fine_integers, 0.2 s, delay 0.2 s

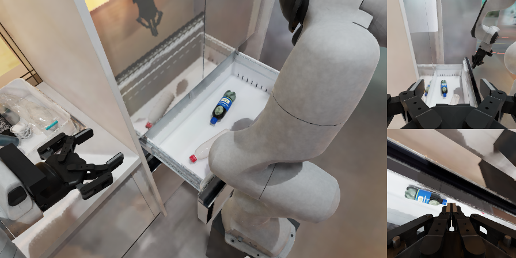R 111 -670 339, 42 15 -89, -45 89 -6, 1. L 293 -87 644, 0 -97 -26, -100 0 0, 85. Camera -10 -4 1098, 34 -42 -84, -78 -62 -1
11052,-67044,33873,-6435,25962,650,146,29348,-8728,64442,14001,-14013,10773,8482

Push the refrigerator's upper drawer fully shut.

5215,-67310,32990,-4649,25311,596,41,29374,-8739,64428,14007,-14000,10767,8500
